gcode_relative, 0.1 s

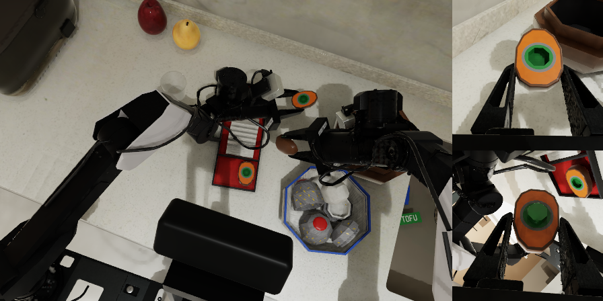R 379 -67 155, -3 77 -64, -49 -57 -66, 40. L 510 -61 93, 47 -87 -16, -87 -49 4, 40. Camera 156 0 781, 27 8 -96, 32 -95 1

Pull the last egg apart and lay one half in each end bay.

T1 G91 G1 X-2.4 Y5.6 Z-5.7 A-3.2 B-3.1 C0.7 S36.6
T2 G91 G1 X4.2 Y2.7 Z-4.2 A0.8 B3.2 C2.3 S36.3
